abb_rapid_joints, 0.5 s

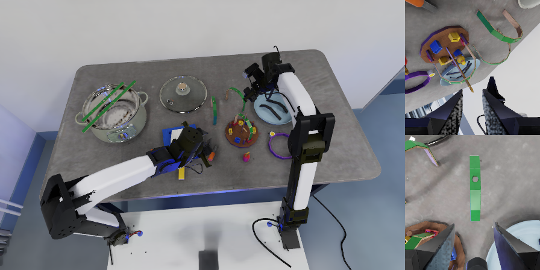R joints 4 116 107 -53 -17 -31, 495 -226 145, 38 30 -87, 62 -78 0, 38. L joints -58 84 60 -12 -17 -153, 275 -33 195, 65 -50 -58, 76 41 50, 20. Camera -118 -3 891, 50 -2 -87, -7 -100 -2
T_ROB_R: MoveAbsJ [3.6,116.5,107.2,-53.2,-16.7,-31.1], vmax, fine, tool0;
T_ROB_R: g_MoveTo 37.7;
T_ROB_L: MoveAbsJ [-58.4,83.6,60.3,-12.0,-17.1,-152.7], vmax, fine, tool0;
T_ROB_L: g_MoveTo 19.8;

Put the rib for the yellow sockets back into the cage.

T_ROB_R: MoveAbsJ [3.8,118.2,106.4,-50.4,-17.2,-31.2], vmax, fine, tool0;
T_ROB_R: g_MoveTo 37.8;
T_ROB_L: g_MoveTo 19.7;
